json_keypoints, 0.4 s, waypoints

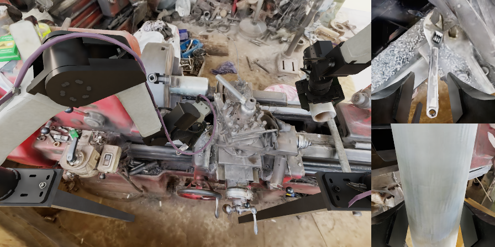R 323 -478 -118, 27 -52 -81, -8 -85 52, 66. L 246 -16 -200, 53 -50 -68, -70 -71 -2, 48. Camera -84 7 412, 52 0 -85, 1 -100 0
{"right": {"points": [290.8, -415.1, -21.1, 326.4, -441.5, -140.6, 320.0, -514.4, -95.5]}, "left": {"points": [182.5, 44.4, -118.2, 221.8, -40.3, -200.9, 269.7, 7.9, -199.6]}}

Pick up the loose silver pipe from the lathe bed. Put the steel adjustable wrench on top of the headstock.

{"right": {"points": [295.4, -414.3, -18.2, 332.0, -458.0, -126.2, 328.1, -496.1, -102.7]}, "left": {"points": [197.2, 34.6, -166.2, 234.1, -54.2, -246.1, 285.1, -5.8, -245.5]}}
